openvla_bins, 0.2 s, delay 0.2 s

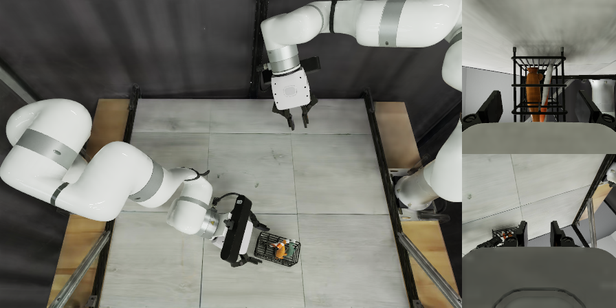R 200 -89 877, 31 86 41, 93 -17 -34, 30. L 99 275 889, 87 41 27, 28 -87 42, 89. Camera 981, 0 -43 -90

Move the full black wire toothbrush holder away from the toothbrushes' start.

128 128 128 128 128 128 87 127 128 128 128 128 128 58
